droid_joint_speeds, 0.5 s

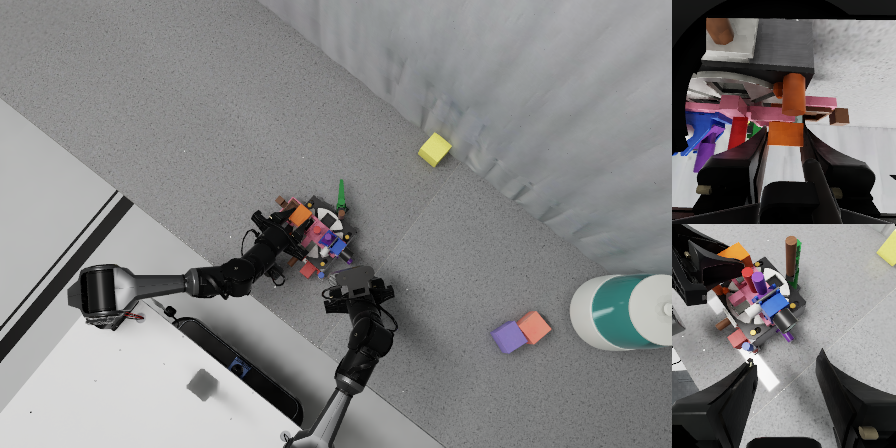R joints 10 95 -83 26 60 -46, 386 -143 122, 36 44 -82, 78 -63 0, 62. L joints -45 104 -77 56 40 98, 420 41 95, 79 -3 -62, 4 100 0, 33. Camera 274 -165 1503, 13 9 -99, 61 -79 1

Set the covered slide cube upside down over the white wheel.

[0.00, 0.00, 0.00, 0.00, 0.00, 0.00, 0.38, 0.03, -0.03, 0.04, -0.02, -0.08, -0.01, 1.00]
